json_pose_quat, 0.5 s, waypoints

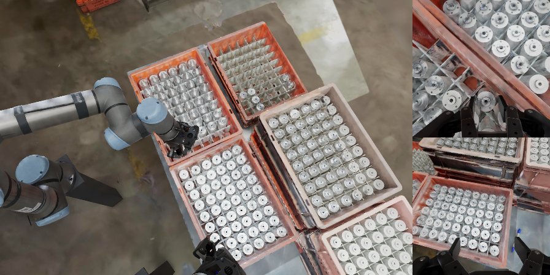R 375 -362 420, 52 2 -85, 0 -100 -2, 88. L 494 4 214, 14 -24 -96, -86 -51 0, 42. Camera 370 -273 1265, 19 24 -95, 78 -63 0
{"right": {"position": [0.375, -0.362, 0.420], "rotation": [0.011, -0.963, 0.001, -0.270], "gripper": 0.088}, "left": {"position": [0.494, 0.004, 0.214], "rotation": [0.068, 0.860, -0.492, 0.120], "gripper": 0.042}}

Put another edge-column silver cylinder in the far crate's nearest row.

{"left": {"position": [0.496, 0.003, 0.202], "rotation": [0.069, 0.860, -0.491, 0.118], "gripper": 0.041}}
